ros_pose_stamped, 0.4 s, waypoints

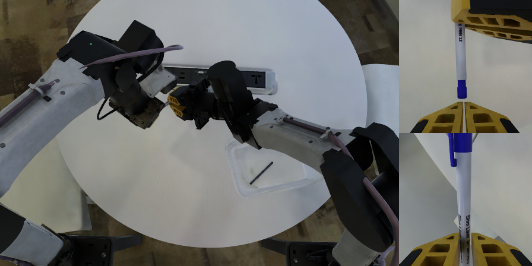R 358 71 99, 29 83 -47, -61 -22 -76, 8. L 299 123 138, 3 -10 -99, -58 -81 7, 0. Camera 71 -8 725, 31 2 -95, 3 -100 -1
right_pose: {position: {x: 0.3575, y: 0.0709, z: 0.0989}, orientation: {x: -0.779, y: 0.360, z: 0.048, w: 0.511}}
right_gripper: {position: 0.0078}
left_pose: {position: {x: 0.2994, y: 0.1228, z: 0.1383}, orientation: {x: 0.951, y: -0.305, z: 0.028, w: 0.046}}
left_gripper: {position: 0.0000}

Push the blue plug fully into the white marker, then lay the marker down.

right_pose: {position: {x: 0.3486, y: 0.0777, z: 0.1049}, orientation: {x: -0.782, y: 0.343, z: 0.062, w: 0.517}}
right_gripper: {position: 0.0000}
left_pose: {position: {x: 0.3107, y: 0.1149, z: 0.1293}, orientation: {x: 0.952, y: -0.301, z: 0.028, w: 0.042}}
